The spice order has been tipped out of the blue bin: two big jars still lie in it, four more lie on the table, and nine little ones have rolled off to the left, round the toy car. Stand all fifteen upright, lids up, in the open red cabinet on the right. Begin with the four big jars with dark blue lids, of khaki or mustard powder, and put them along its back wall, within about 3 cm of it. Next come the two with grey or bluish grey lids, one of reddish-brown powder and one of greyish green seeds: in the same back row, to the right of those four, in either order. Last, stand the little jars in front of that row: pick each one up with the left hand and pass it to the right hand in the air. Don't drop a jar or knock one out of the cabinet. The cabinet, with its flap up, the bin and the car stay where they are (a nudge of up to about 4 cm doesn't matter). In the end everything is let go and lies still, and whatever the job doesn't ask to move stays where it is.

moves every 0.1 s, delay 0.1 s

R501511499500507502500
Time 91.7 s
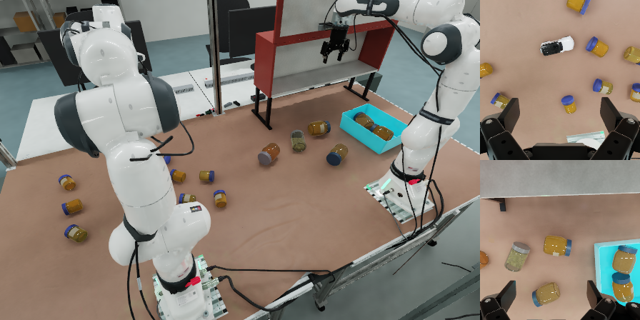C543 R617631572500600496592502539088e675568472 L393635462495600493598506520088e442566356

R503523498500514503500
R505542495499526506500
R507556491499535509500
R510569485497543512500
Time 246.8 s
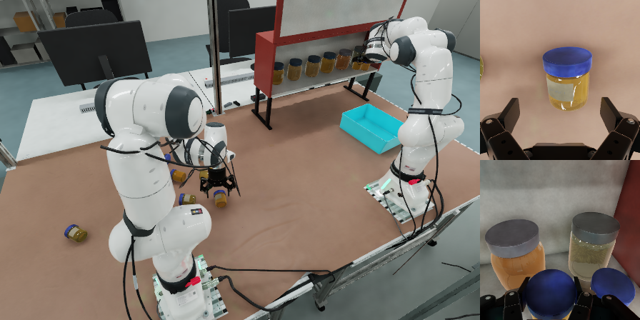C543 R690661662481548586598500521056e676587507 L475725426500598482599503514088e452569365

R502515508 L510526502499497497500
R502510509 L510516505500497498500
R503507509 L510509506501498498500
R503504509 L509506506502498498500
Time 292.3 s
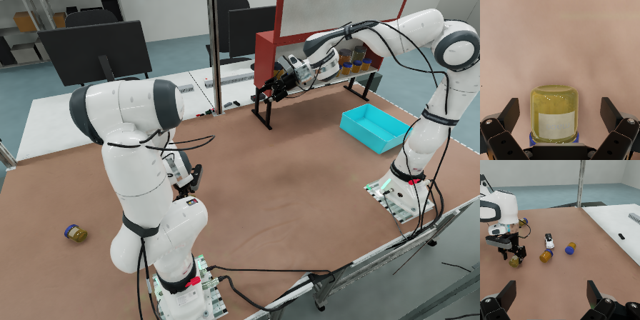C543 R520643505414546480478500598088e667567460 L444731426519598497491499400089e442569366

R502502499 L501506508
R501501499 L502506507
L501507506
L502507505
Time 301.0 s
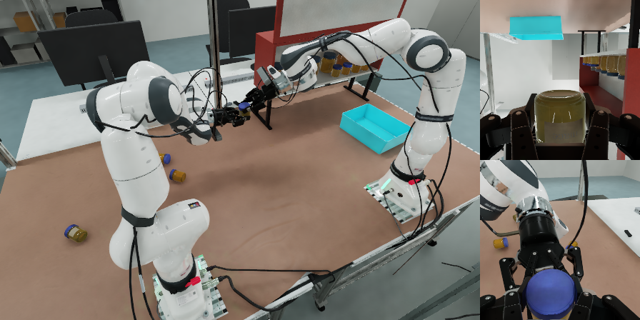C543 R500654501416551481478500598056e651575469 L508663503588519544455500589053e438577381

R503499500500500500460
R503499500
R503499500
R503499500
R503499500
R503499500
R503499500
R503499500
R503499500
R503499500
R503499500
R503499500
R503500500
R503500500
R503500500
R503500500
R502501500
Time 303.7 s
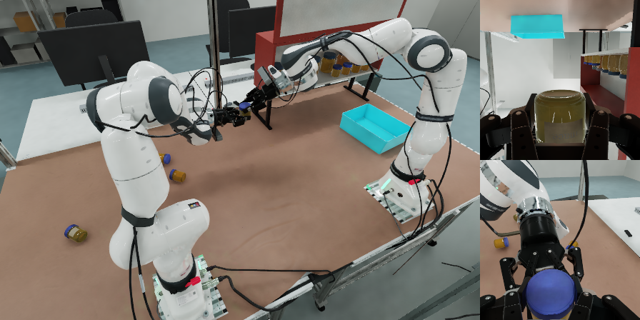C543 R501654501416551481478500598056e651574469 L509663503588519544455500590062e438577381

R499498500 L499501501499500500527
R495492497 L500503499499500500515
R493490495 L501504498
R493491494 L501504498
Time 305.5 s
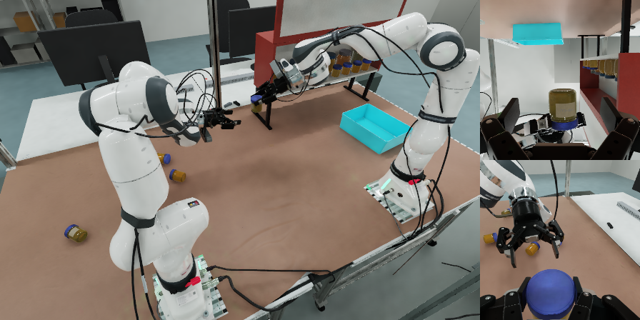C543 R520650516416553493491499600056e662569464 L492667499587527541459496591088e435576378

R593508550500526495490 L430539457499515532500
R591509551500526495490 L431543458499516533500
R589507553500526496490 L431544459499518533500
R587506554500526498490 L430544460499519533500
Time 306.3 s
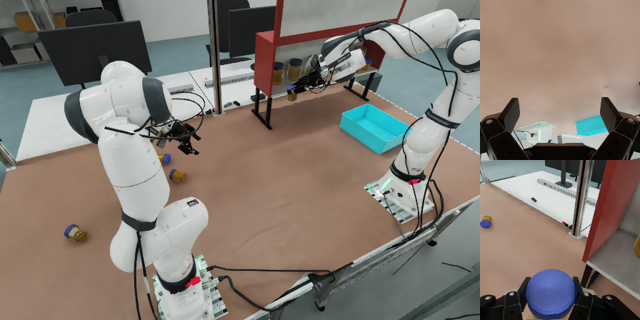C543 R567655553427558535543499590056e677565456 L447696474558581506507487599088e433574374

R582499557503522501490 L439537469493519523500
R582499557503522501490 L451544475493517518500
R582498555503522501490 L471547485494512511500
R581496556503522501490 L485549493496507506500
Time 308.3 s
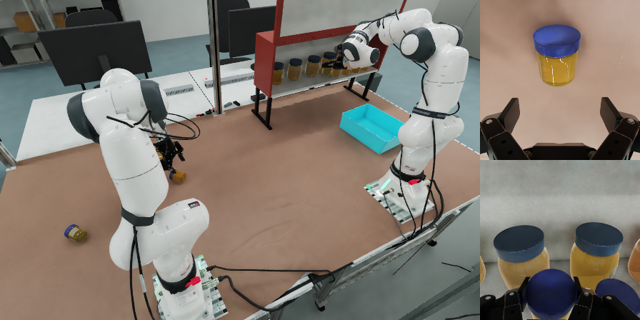C543 R633658637466545582592501538056e672577492 L427716465536593489530500595088e428579381

R503499499
R503500498
R502501498
hold
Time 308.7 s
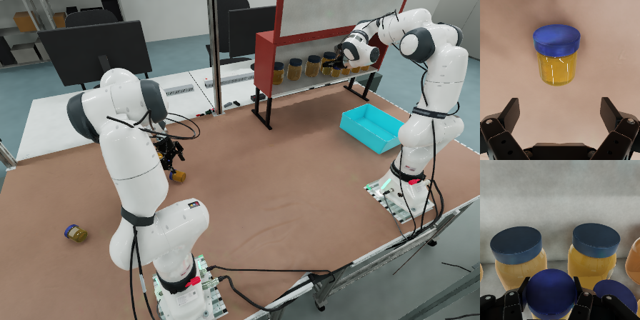C543 R633658637467546582593501537056e672577492 L427715465536593489530500595088e428579381

hold
hold
hold
hold
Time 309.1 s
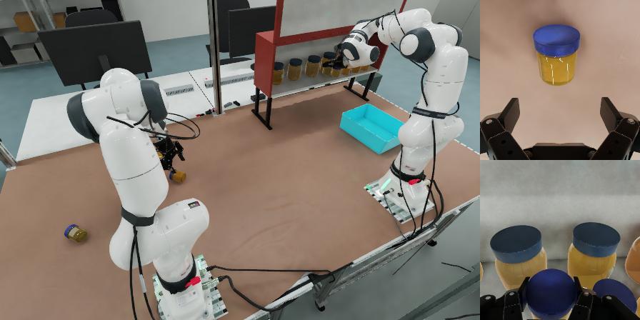C543 R633658637467547582593500537056e672577492 L427715465536593489530500595088e428580382

R500505501 L501512499
R499510503 L501524499
R499515504 L501537499
R499520504 L500550501
R500520505 L500551502
R501518505 L500548503
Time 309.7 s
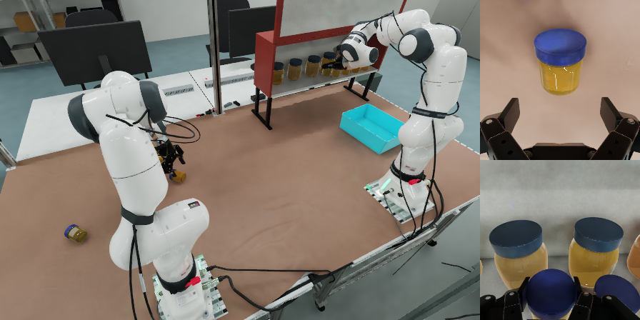C543 R633662636467548581593500538056e672578493 L427723464537592488530500595088e426582384

R501514505 L500536504
R501511505 L500524506
R501507504 L499514507
R501504504 L499508508
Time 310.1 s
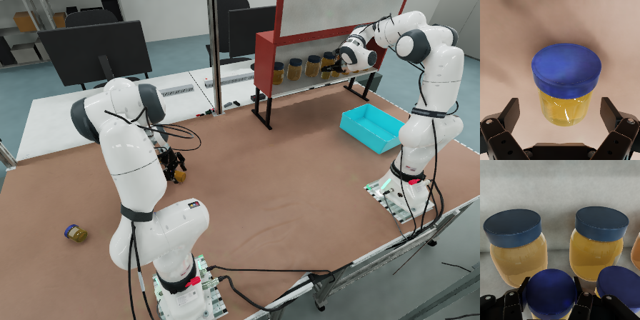C543 R633666637467549581593501538056e671579495 L428731462537592488530501595088e424586388

R501502504 L498507508
R501502504 L498507508
R501501504 L499507508
R502502503 L499507506
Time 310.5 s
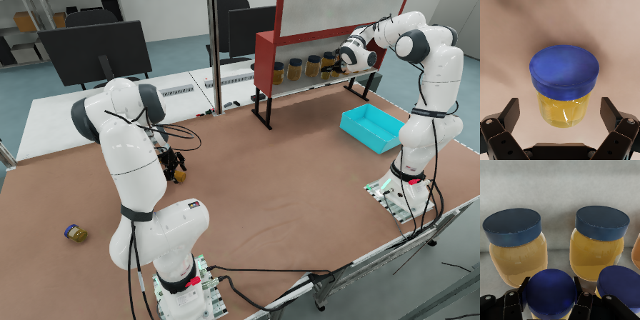C543 R633666637467548581593501538056e670579495 L427731463537592488530500595088e424586388

R501501502501500500514 L500507505500500501460
R500501501500500500514 L500505503500500500460
R501499496500500500514 L499503502499499500460
R503497492500500500510 L499500501500499500460
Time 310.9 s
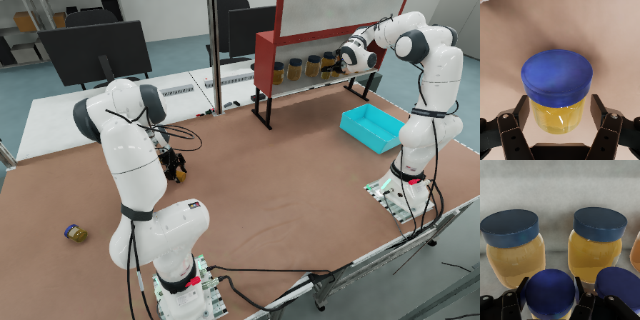C543 R633666638467547582593500538070e671579495 L427733465536593489531500595055e424587390

R507492482 L499497500500499500460
R510486473 L500496499499499500460
R504480454499497499519 L501486499499499500460
R497475439498494499519 L501477499499499500460
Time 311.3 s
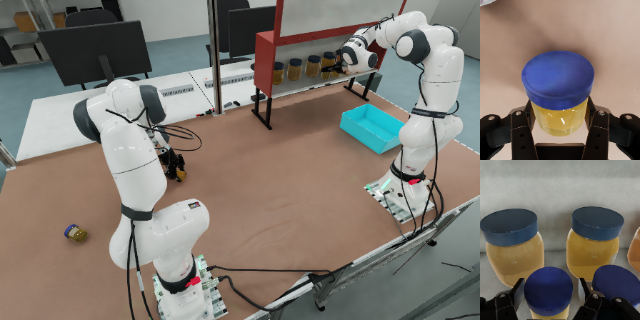C543 R635665636467547582593500537070e671578493 L427733465536593489531500595053e424587390

R476477424497488497518 L505460499502503499490
R458481413496483496505 L511444498504506498490
R444487409495479496500 L526433500513517495490
R438492408495478496500 L540429502522526492490
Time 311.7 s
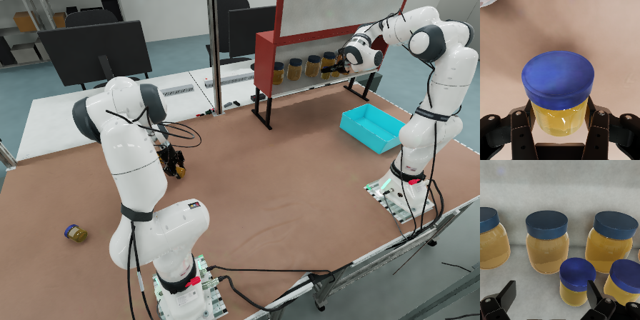C543 R624659617458549576587499549088e674571480 L428725468536593491537495593053e426584386

R438494411495477496500 L551433501528532490490
R439494414496477496500 L554439496530534490490
R441493416497476497500 L552446495532534492490
R442492417497476497500 L550450497534533494490
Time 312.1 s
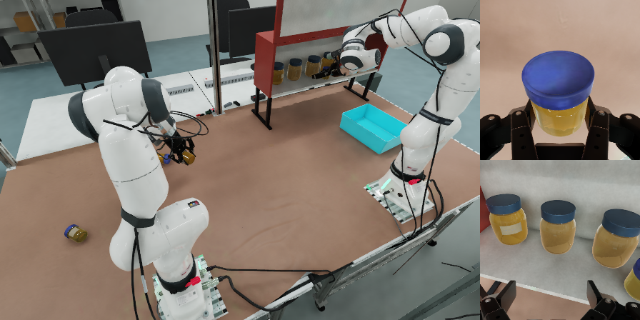C543 R603658595443554563573498568088e675567468 L444707474546589504564464568053e432576378

R443490417497475498500 L549453500536533495490
R443489417497475498500 L549455503537532496490
R444488417498474499500 L549457505537531497490
R445487418498474499500 L549458507538530498490
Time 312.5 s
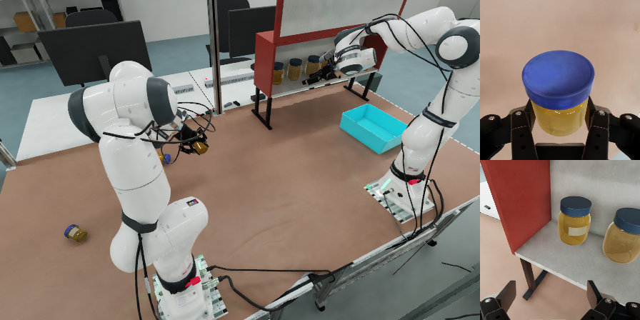C543 R582655573429554545553500585088e677565460 L460694479557580519577440524053e438572371

R446487419498474499500 L547461510538528498490
R447487420499474498500 L546462512539527499490
R448486420499474499500 L543465514540526500490
R448486420500474499500 L542467515541526500490
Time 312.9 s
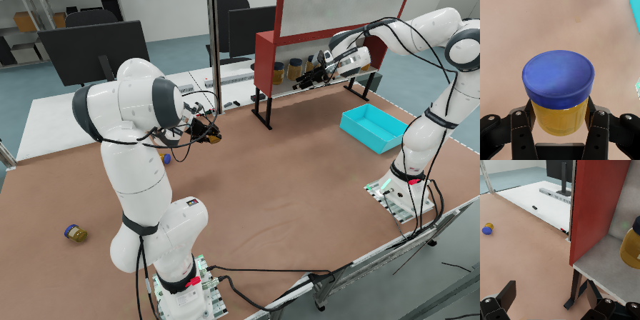C543 R563651551418553523527501596088e678565455 L476683484567568529574438474053e441570368

R449485421500474499500 L540468518542525501490
R448484422500475499500 L539468522543524501490
R446483425500476500500 L541468527544523501490
R443485427500477501500 L544468531545523501490
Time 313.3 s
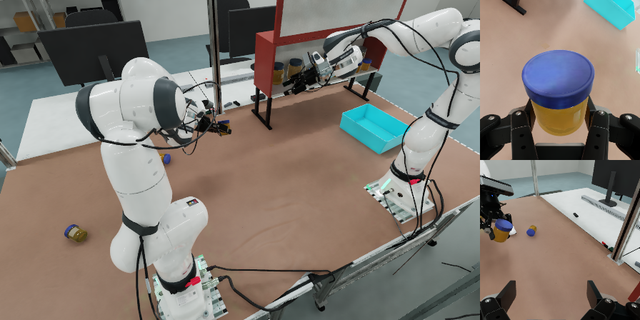C543 R547647530414550502504501600088e677565454 L486677489573557537565458437053e442570369

R442491436501480501500 L549469534541519500490
R442497445501483501500 L552469536537516500490
R447505461501487500500 L548472533526511499490
R452509473501491499500 L542475530517506498490
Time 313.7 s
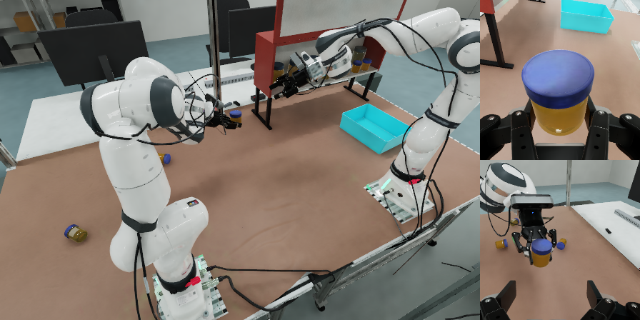C543 R531641510412546485484501599088e674565455 L499669497580544540549490413053e441572373

R467510488501495498500 L527481522510501498490
R480509497502497498500 L515486514506499498490
R491507502502499498500 L506491508503498498490
R496505502503500497500 L502492505502498498490
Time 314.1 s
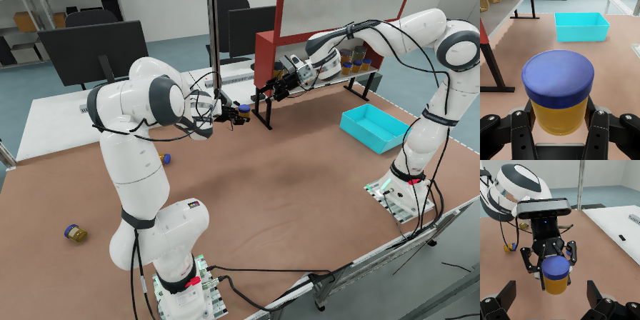C543 R521642505413544479478502598088e668567459 L508666502583539540544499410053e440575378

R499504501503500497500 L502492504502498498490
R499504500503500497500 L502492504502498498490
R500504499502500497500 L502493503
R500504499 L501495501
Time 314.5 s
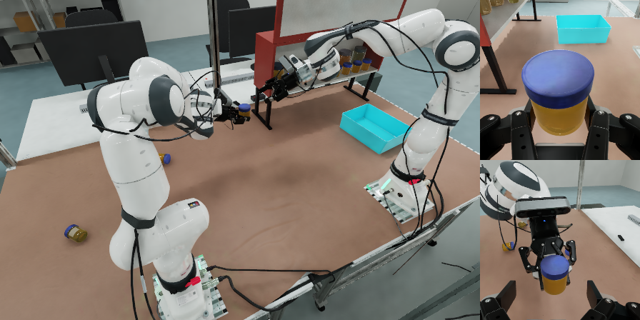C543 R521642505413545480478500598088e668567460 L508665503582538542545500411053e440575378

R500503500 L500497500
R500502501 L499499500
R500501502 L498499499
R500500502
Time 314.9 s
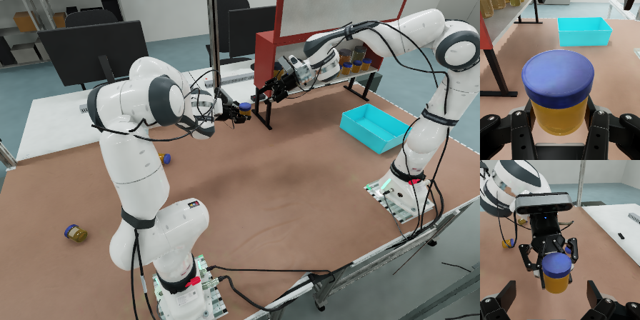C543 R521643505414547481478500598088e668567460 L508664504582537543546500411053e440575378

hold
hold
L501501498
L500501498
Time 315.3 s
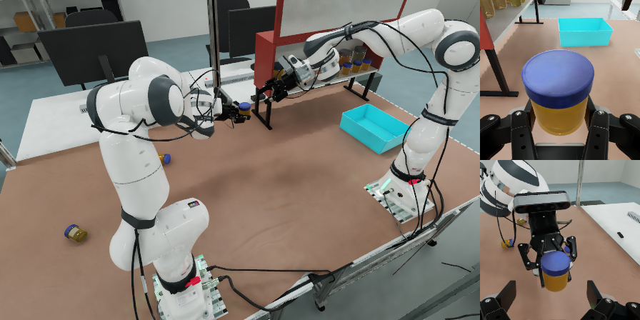C543 R521643505414547481479500598088e667567460 L508664504582537543546500411053e440575378

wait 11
R491510498500499499500
R482519496500499498500
R468528494500500496500
R455533493500500496500
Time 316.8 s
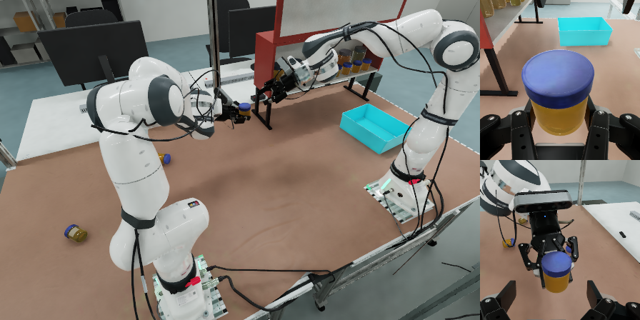C543 R518646504415548480477501597088e664568462 L508664503582537543546500411053e440575378

R449529493500501496500
R447523493
R456514496
R466507498
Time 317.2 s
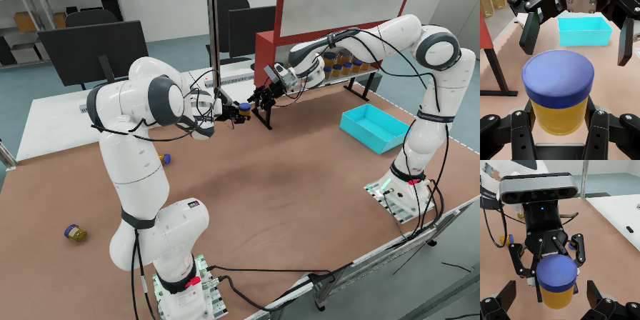C543 R507653501417552479477502597088e656572468 L508664503582537543546500411053e440575378

R479502500
R488499501
R494499501
R497499500
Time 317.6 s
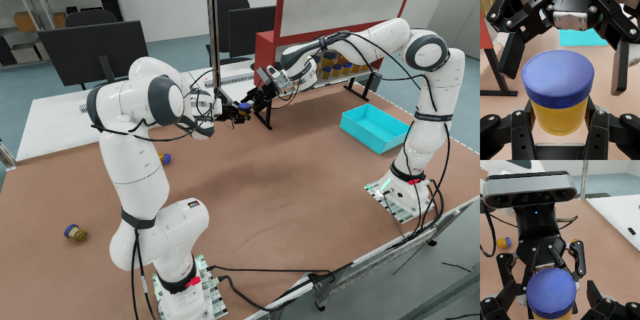C543 R500654501417551479477503597088e651575471 L508664503582537543546500411053e440575378

R498501499
R498501499
R499501499501501500460
R500501499501501500460
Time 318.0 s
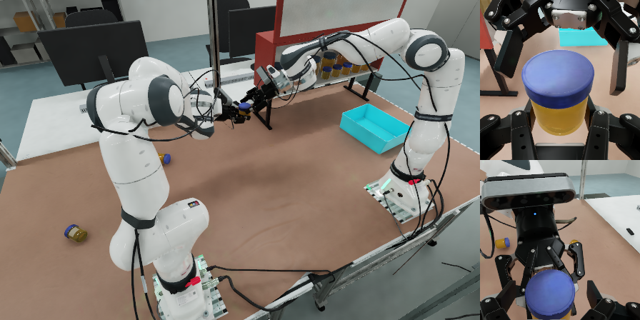C543 R500654501416551480478502597088e651575471 L508664503582537543546500411053e440575378

R502501500500500500460
R503501501500500500460
R503501501500500500460
R504501501500500500460
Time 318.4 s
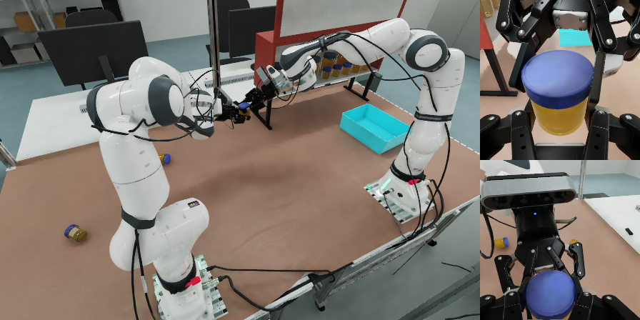C543 R500654501416551481478501598056e651575471 L508664503582537543546500411053e440575378

R504501501500500500460
R504501501
R504501501
R504501501
R504501501
R504501501
R504501501
R504501501
R504501501 L501500500500500500536
R504501501 L501500500500500500536
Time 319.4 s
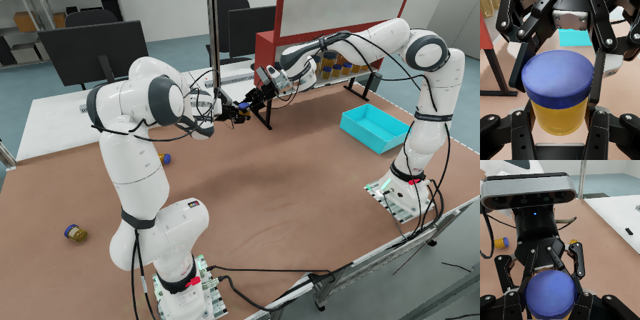C543 R500654501416551481478501598056e651575471 L508664503582537543546500411053e440575378

R504501501 L501500500500500500536
R503499500 L500500500500500500527
R499493498 L500501500500500500514
R497490497 L500502500
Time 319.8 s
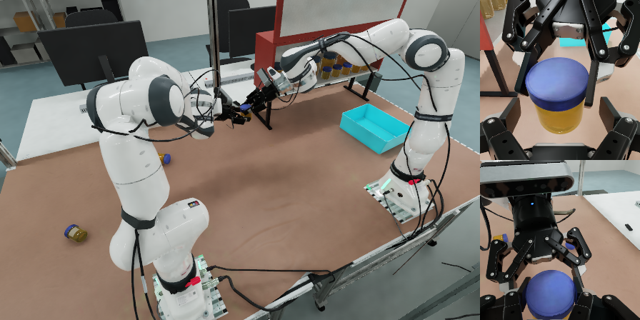C543 R501657502417553481479502598056e651575471 L508663503582537543546500411089e440574377

R497490497 L500502500
R497492497 L500502500
R497494497 L500502500
R497498497
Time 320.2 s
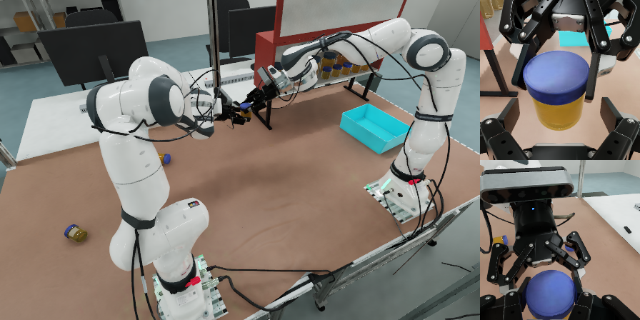C543 R501654502417552481479501598056e651575470 L508664503582537542546500411089e440574377

R498500498
R498501499
R498501500
R508496503 L496499499
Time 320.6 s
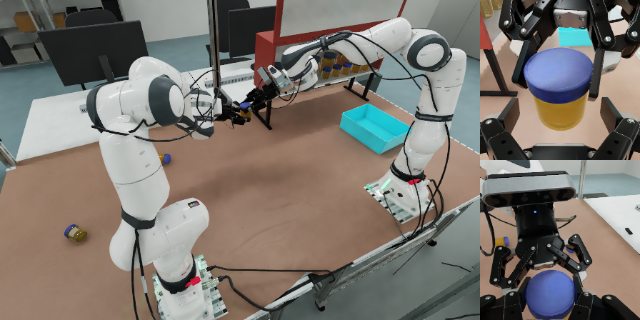C543 R501654501416551481478501598056e652574470 L508664503582537542546500411089e440574377

R517491505 L492497497
R534488515500502499490 L484493492
R551486523500504498490 L476489488
R569491538501510496490 L460490483500500505500
R580497548501516495490 L447493480500501509500
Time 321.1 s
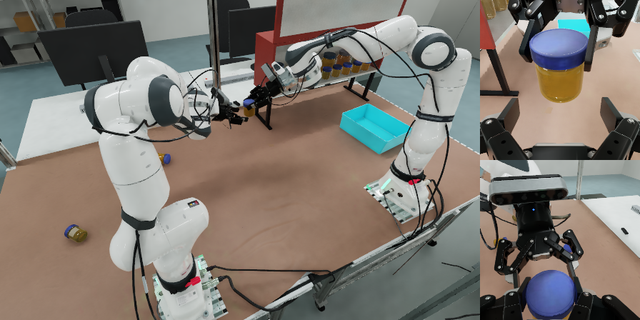C543 R509650507416551484482501598056e657572467 L503662502583536543546500411089e440573375

R585503554501521495490 L432509483500504519500
R586507556501524495490 L423523488499506527500
R585509558502525495490 L419534495498508531500
R583510559502525496490 L418540501498508533500
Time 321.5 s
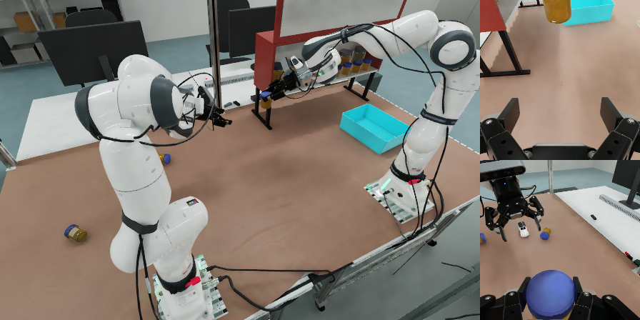C543 R528650523416554500501501600056e667567462 L484666498576550540541510409089e440571370

R581509560502525497490 L418541507498509534500
R580508561502525497490 L419541512499509534500
R579507561502524497490 L419541515499510533500
R578505561503524498490 L419543517498510533500
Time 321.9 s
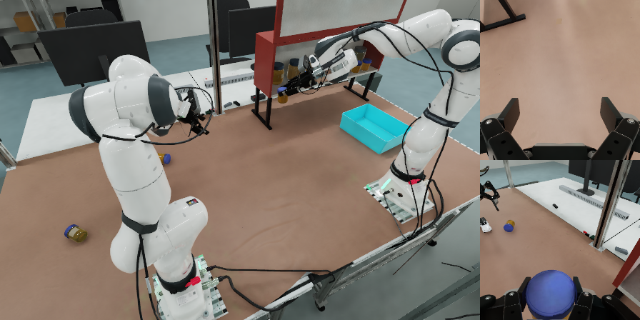C543 R554654544421556525530499595056e674565457 L454679496554578531523522405089e437572372

R578504561503524499490 L419542517497511533500
R578503561503524499490 L418541517496512533500
R579501560502524500490 L417537518495513533500
R579500559502524500490 L415534518494513533500
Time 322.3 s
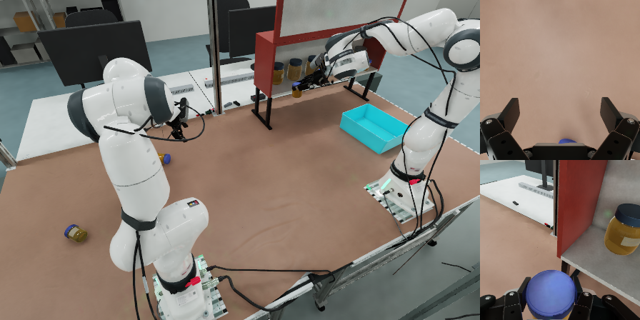C543 R573656561429556543550498587056e676565457 L431690495531592522504522403089e433575376

R580498558502524501490 L414532519492513533500
R580496558503524502490 L414533519490513533500
R580493559503524502490 L426540519490511529500
R580492561503524502490 L437547518490509524500
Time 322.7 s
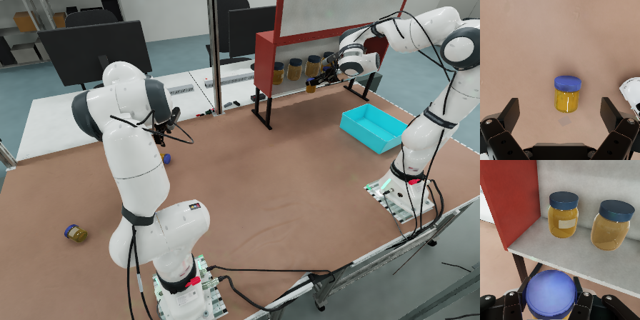C543 R599657580442553562572498569056e678565459 L402700495496599510482509402089e430581385

R577493565503523503490 L458550517493506517500
R573496568503523504490 L474550516495504511500
R546503578502518503490 L486535516498502507500
R521509587501513502490 L492519517501501505500
